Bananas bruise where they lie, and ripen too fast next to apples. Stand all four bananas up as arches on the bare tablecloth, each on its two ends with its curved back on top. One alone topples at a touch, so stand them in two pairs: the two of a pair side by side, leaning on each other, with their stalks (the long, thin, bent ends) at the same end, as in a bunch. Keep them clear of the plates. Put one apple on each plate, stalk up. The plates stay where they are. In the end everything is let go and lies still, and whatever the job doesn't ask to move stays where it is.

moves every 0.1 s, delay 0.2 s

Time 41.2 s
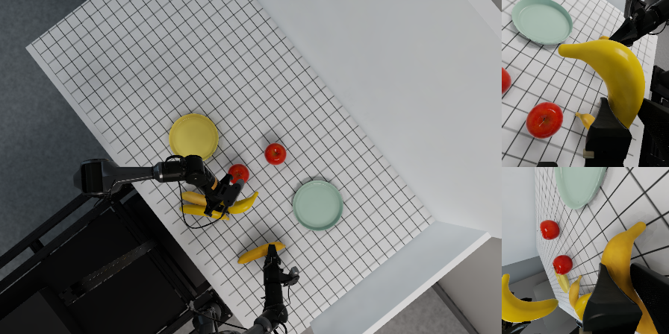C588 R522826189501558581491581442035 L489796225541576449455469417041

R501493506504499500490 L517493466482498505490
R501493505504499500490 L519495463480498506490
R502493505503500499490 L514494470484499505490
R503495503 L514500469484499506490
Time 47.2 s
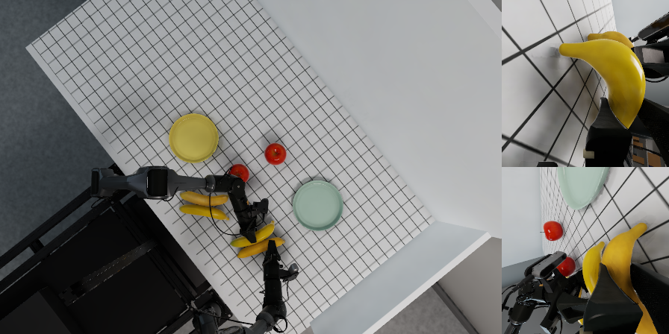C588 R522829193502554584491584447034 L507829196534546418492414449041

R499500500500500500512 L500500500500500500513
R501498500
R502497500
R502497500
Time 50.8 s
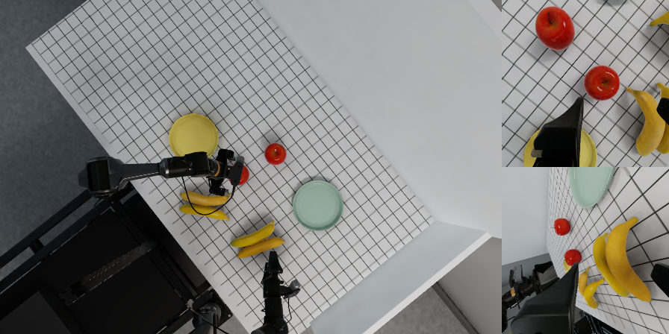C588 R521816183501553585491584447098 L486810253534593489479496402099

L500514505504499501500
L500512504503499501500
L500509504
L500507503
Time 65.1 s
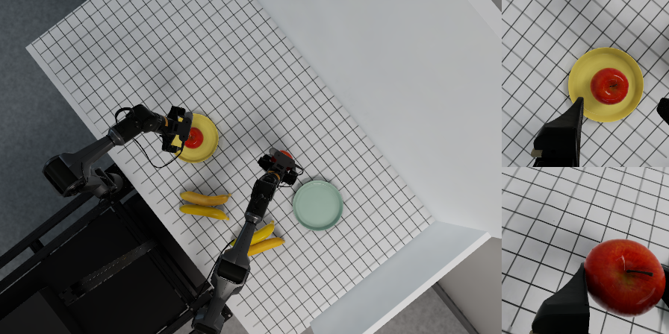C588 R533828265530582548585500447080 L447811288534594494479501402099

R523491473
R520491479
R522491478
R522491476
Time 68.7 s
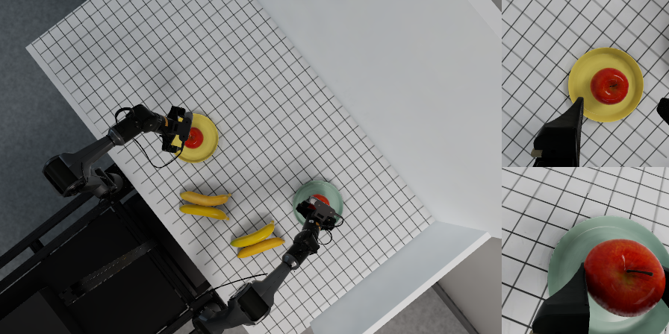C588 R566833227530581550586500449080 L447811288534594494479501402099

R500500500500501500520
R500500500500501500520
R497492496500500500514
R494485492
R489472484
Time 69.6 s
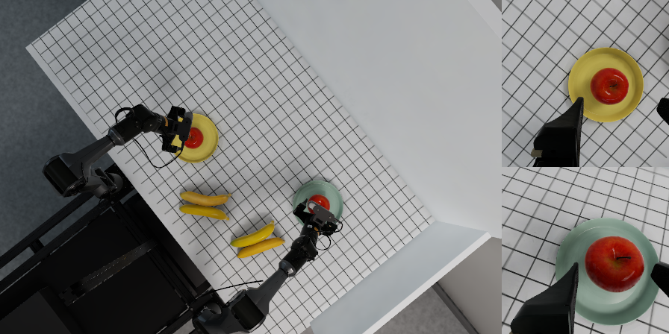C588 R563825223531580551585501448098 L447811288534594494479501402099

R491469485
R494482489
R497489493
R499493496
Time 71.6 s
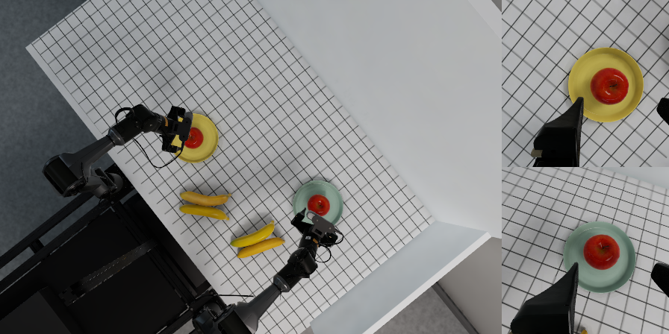C588 R560810217530581550586500448098 L446811288534594494479501402099

hold
hold
hold
hold
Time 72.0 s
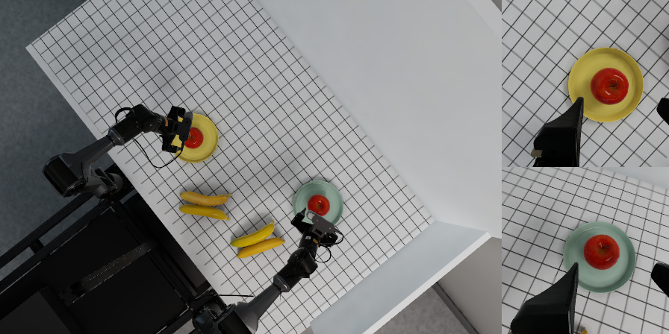C588 R560810217530581550586500448098 L446811288534594494479501402099

hold
hold
hold
hold
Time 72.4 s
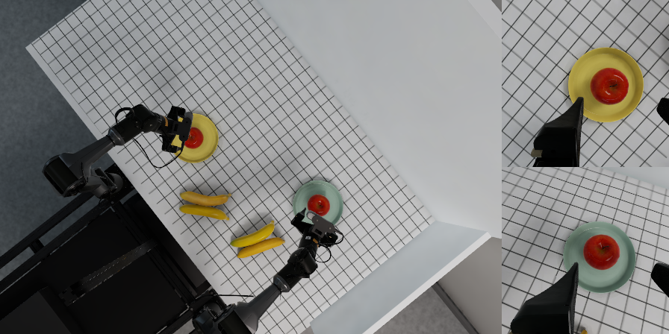C588 R560810217530581550586500448098 L446811288534594494479501402099

done
